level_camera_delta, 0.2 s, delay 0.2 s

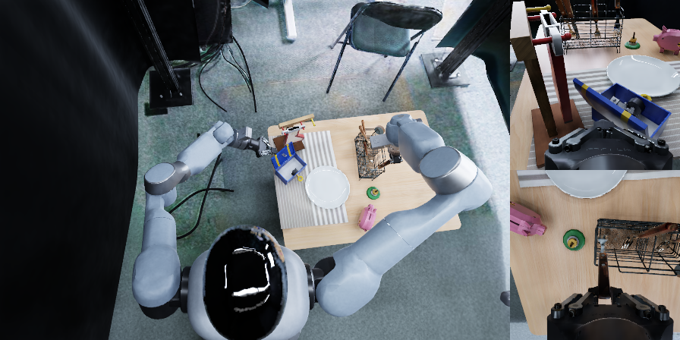R 560 1165 425, 31 95 1, -5 1 100, 17. L 121 1303 508, 82 57 -5, -6 0 -100, 0. Camera 1393, 1 95 31, 100 -1 0

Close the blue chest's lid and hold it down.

R539510504500502526483 L500500500
